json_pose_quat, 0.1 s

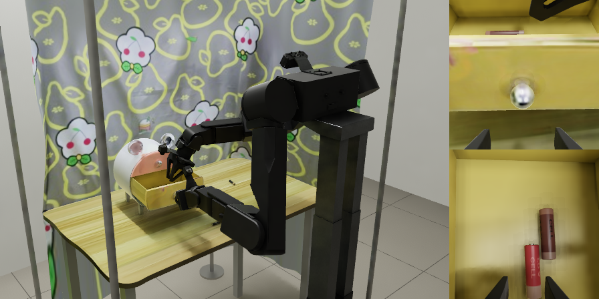R 461 233 161, 19 48 -86, 98 -16 12, 24. L 343 268 129, 91 -11 -41, -13 -99 0, 40. Camera -940 1160 878, 72 -61 -34, -65 -76 0
{"right": {"position": [0.461, 0.233, 0.161], "rotation": [0.123, -0.723, -0.637, -0.238], "gripper": 0.024}, "left": {"position": [0.343, 0.268, 0.129], "rotation": [0.034, 0.837, -0.054, 0.544], "gripper": 0.040}}

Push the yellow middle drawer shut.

{"right": {"position": [0.458, 0.220, 0.191], "rotation": [0.127, -0.716, -0.639, -0.251], "gripper": 0.026}, "left": {"position": [0.347, 0.267, 0.130], "rotation": [0.033, 0.836, -0.054, 0.545], "gripper": 0.042}}
